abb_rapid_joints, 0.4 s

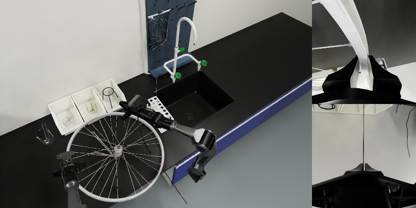R joints 27 89 -73 0 -7 7, 437 -88 361, 90 43 -3, -43 90 9, 3. L joints -5 87 -58 15 35 -6, 377 304 133, 61 7 -79, 13 97 19, 14. Camera -236 142 1235, 51 -34 -79, -56 -83 0
T_ROB_R: MoveAbsJ [26.6,88.8,-72.6,-0.1,-6.8,6.5], vmax, fine, tool0;
T_ROB_R: g_MoveTo 3.5;
T_ROB_L: MoveAbsJ [-5.2,87.2,-57.8,15.2,35.5,-6.1], vmax, fine, tool0;
T_ROB_L: g_MoveTo 14.4;

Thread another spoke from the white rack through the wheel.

T_ROB_R: MoveAbsJ [34.0,91.2,-72.7,0.9,-8.9,8.4], vmax, fine, tool0;
T_ROB_R: g_MoveTo 0.4;
T_ROB_L: g_MoveTo 9.1;
